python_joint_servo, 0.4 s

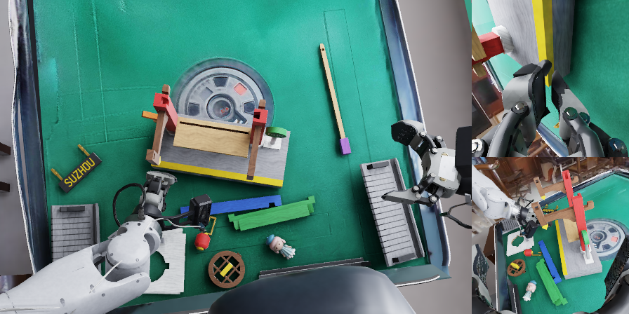R joints -66 13 39 -117 -23 -46 -35, 324 -222 332, 36 93 -4, 90 -36 -26, 120. L joints 40 -34 6 -114 106 0 -45, 382 169 57, 71 -24 -67, -63 22 -75, 0. Camera 216 33 1147, 17 -2 -98, -13 -99 0
right.servo_j([-1.159, 0.234, 0.683, -2.035, -0.404, -0.803, -0.606])
right.gripper.move(0.120)
left.servo_j([0.690, -0.594, 0.100, -1.991, 1.856, -0.004, -0.777])
left.gripper.move(0.000)

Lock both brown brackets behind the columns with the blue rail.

left.servo_j([0.679, -0.577, 0.087, -2.017, 1.790, -0.043, -0.770])
